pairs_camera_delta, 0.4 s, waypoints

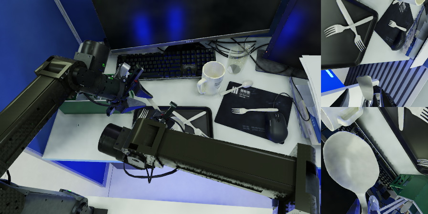R 5 24 578, 24 -41 88, -53 70 47, 8. L -41 -19 589, 76 24 60, 58 -66 -48, 31. Camera 723, -9 -49 -87

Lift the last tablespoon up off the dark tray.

R: position x=+0 y=+0 z=+0 rotation rx=+0.0 ry=+0.0 rz=+0.1 grip=-8 | L: position x=+10 y=+1 z=+6 rotation rx=+0.5 ry=+0.1 rz=-0.6 grip=+1
